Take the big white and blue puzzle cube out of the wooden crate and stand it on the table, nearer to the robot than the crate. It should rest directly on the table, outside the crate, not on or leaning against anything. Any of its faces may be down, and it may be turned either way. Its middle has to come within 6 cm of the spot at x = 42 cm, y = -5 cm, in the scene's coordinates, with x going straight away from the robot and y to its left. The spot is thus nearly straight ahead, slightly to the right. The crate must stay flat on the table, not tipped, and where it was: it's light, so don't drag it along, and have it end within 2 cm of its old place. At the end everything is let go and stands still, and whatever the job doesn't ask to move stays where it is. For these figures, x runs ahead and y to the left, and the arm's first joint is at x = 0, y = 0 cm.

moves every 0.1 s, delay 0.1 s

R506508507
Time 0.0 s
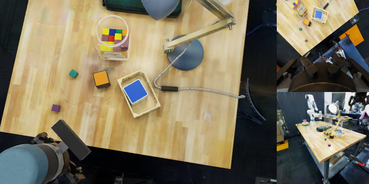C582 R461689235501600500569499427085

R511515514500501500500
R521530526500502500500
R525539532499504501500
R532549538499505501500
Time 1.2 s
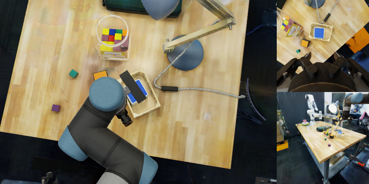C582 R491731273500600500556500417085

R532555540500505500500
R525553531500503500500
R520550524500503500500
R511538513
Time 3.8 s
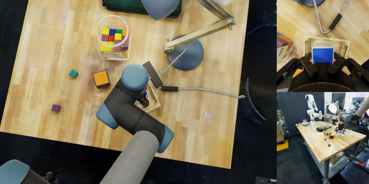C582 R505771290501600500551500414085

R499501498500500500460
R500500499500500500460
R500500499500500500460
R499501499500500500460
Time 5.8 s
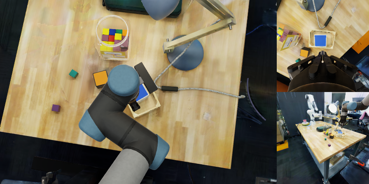C582 R498742281500600500551499414002

hold
R504510505500500500540
R509520511500500500540
R514534518500500500540
R518540521501500500540
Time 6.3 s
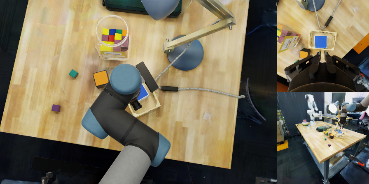C582 R500749284500600499551499414026

R516535518501500500540
R513526514501500500540
R507511509500500499536
R505504506501500499524
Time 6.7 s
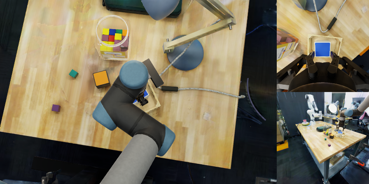C582 R504760289500600499551500414073

R503499503501500499512
R503499502
hold
hold
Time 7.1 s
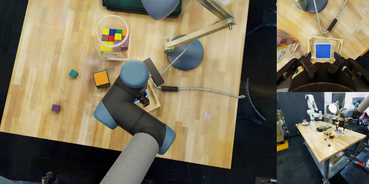C582 R505759289501600500551500414085

R501509500
R501517500
R500525499
R499528498
R499526497
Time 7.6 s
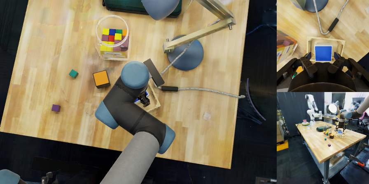C582 R505765290501600501551500414085

R499523497
R498517497
R498515496
R498512496
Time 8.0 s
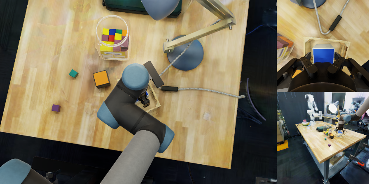C582 R506772290501600501551500414085

R497511496
R497507496499500501460
R497503496499500501460
R497502496499500501460
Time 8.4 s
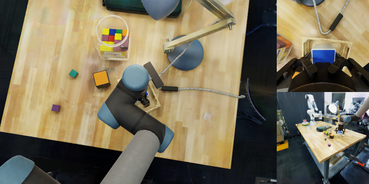C582 R506773290501600501551500414078

R498502497499500501460
R498502498499500500460
R498502498499500500460
R498502498500500500460
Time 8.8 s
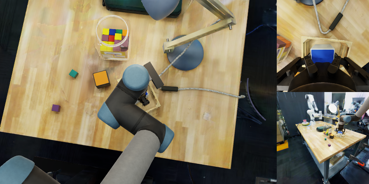C582 R505773290501600500551500414069

R499502498
R499502498
R498502498
R498502498
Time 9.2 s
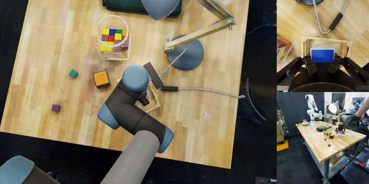C582 R505773290501600501551500414069

R500495499
R501487499
R503472500
R505461503
R504445503
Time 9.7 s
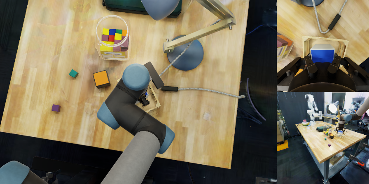C582 R506766289500600500551500414069

R502437502
R487443487
R474456473
R460477459
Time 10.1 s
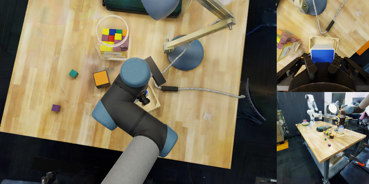C582 R503749286500600500551500414069

R456490455
R453504453
R454508453
R459525458
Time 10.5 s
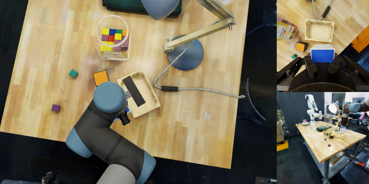C582 R485747268500600500551500414069

R464537463
R477548477
R487548487
R496541496
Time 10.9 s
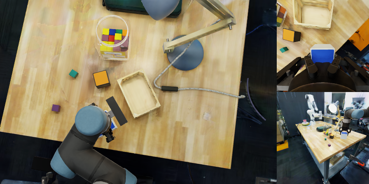C582 R476762258501600501551500414069

R497532497
R499521498
R498517498
R498512498
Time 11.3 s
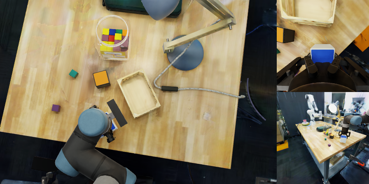C582 R476771258501600501551500414069

R498510498
R499507498
R499505498
R499503498
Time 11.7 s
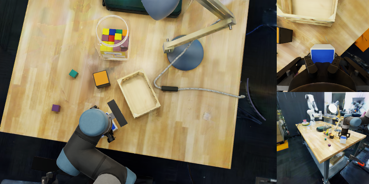C582 R476773258501600501551500414069

R499502498
R499501498
R499501498
R499501498
hold
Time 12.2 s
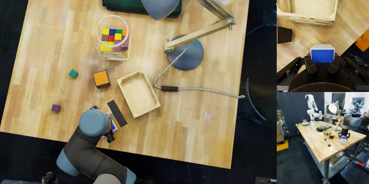C582 R476774258501600501551500414069

hold
R500500500500500500517
R500499500500500500517
R500496500500500500517
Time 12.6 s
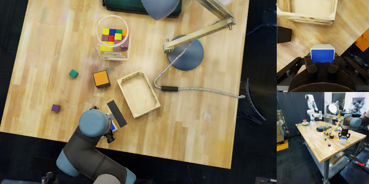C582 R476774258501600500551500414070

R500492500500500500513
R500483500
R501475501
R501464503
